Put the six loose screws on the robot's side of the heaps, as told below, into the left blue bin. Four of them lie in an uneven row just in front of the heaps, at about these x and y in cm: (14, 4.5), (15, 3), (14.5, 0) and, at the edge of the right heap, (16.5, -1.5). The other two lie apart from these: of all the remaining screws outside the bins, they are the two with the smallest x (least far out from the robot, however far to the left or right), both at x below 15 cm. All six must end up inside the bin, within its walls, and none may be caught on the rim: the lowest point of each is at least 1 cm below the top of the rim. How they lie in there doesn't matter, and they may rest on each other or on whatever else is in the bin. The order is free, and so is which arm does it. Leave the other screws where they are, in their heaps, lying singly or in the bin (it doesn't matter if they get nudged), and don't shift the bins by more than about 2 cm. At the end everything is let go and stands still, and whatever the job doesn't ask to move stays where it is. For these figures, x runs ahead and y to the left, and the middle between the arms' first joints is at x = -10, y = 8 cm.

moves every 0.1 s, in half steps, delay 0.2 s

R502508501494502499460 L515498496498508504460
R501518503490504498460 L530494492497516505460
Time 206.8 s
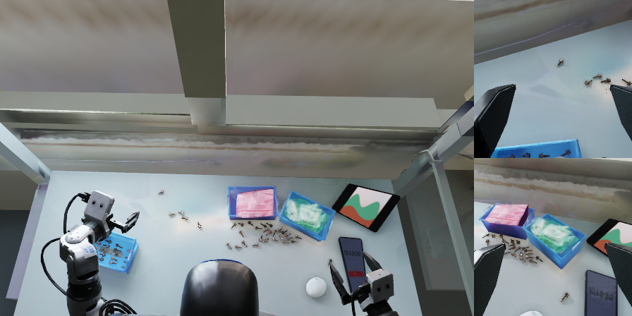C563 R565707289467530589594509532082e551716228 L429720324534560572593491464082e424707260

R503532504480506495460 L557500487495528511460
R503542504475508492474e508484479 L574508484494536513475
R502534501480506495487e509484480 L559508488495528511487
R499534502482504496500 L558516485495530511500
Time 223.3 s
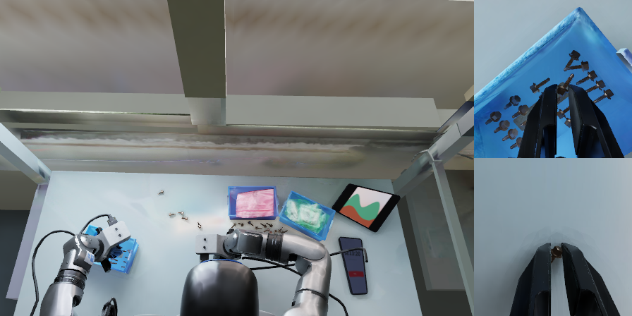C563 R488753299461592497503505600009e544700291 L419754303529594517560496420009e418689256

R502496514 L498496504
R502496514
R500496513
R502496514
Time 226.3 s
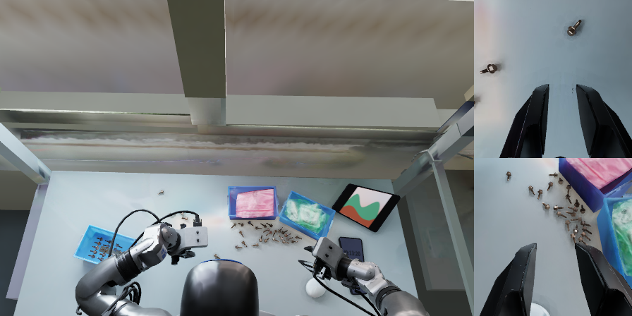C563 R545725294432563538552504586031e576664254 L472750305542591501513495401023e428702274

R544490505505510503500 L533512491502508501500
R538492505505508503500 L528508491502508501500
R532492507504508502500 L525508494501508498500
R528494507504506500500 L522504495503508499500
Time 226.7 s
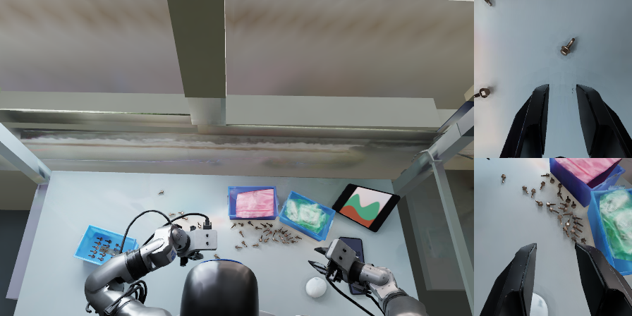C563 R551724293431559542555505583031e576665253 L477751304542591499509495401023e431704277

R524494505503506499500 L520504496503506499500
R524494505503506499500 L520502496503506499500
R523494507503506499500 L520502494501506498500
R523494507503504499500 L520502496501508498500
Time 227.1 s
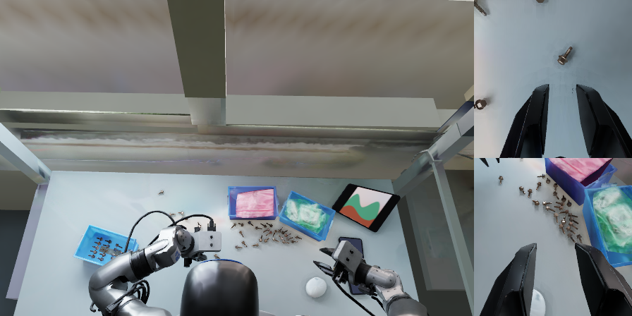C563 R554723293431558544557506582031e576666253 L479752304542591499507495400023e432705278

R522496506 L517504497503506499500
R517496506 L512502497
R514496507504504497500 L512500497
R512496508504504497500 L509500495
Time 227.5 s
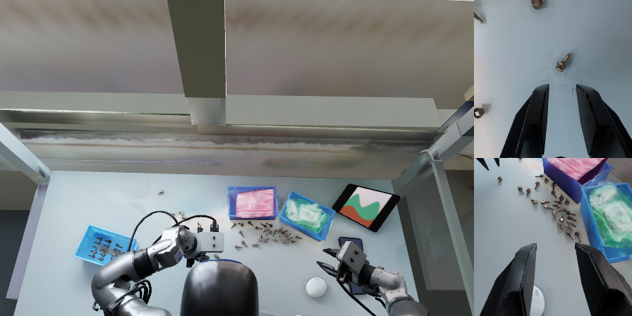C563 R556723293431557544558507581031e577666253 L481753304542591498506495400023e433706278

R512496508 L509500495
R512498508 L511498496
R508498506 L509500495
R505498504 L506500496
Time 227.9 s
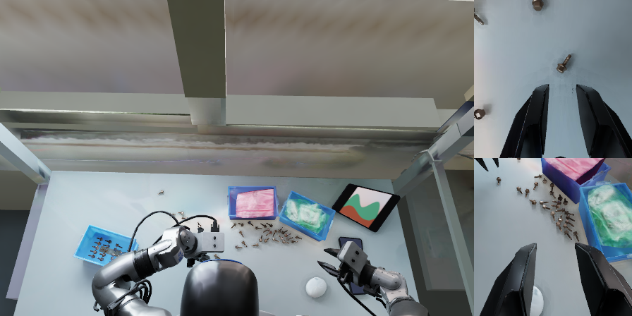C563 R556723293431557545559506581031e577666253 L481753304543590498505496400023e433706278

R503498504 L504498500
hold
hold
hold
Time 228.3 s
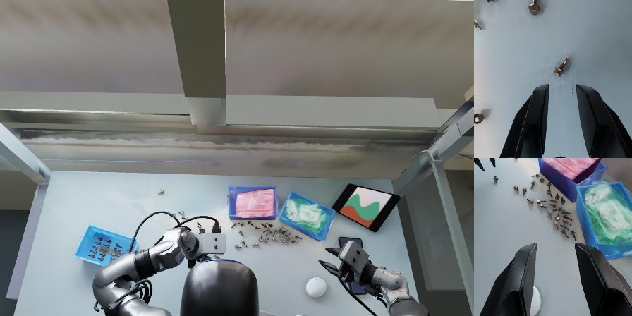C563 R557723294432557546559505581031e577666253 L482753303543590498504496400023e434707279

hold
L511506501
L520512501
L519516502
L507518503
L501518503
